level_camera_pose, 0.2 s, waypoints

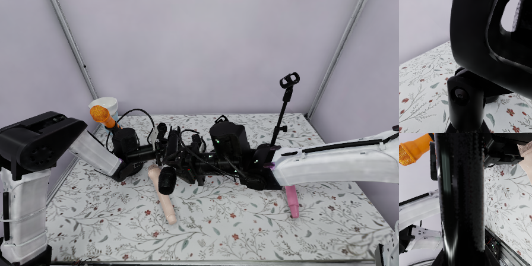R -86 379 318, -93 30 22, 30 95 -4, 35. L -88 472 489, 92 9 38, 38 -1 -92, 16. Camera 579, -1 64 77, 100 1 0
R478595329407530522530595496035 L478618372592509538538499408016

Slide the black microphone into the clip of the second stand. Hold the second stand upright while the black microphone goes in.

R479596332408531523532595498000 L478618372592509538538499408000
